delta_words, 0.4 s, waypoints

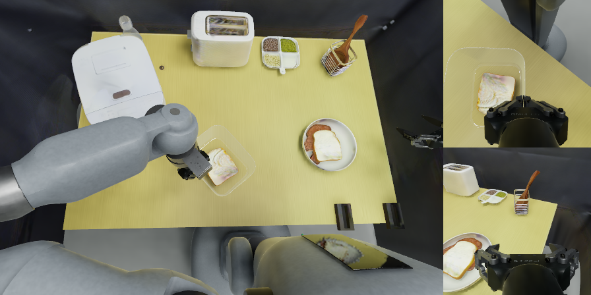R 650 681 278, -33 60 72, 91 -1 42, 102. L -18 735 101, 20 97 -17, -74 3 -67, 2. Camera 846, 6 96 26, 100 -6 0

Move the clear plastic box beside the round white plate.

L right 27 down 8 away 24 cw 8 close 2
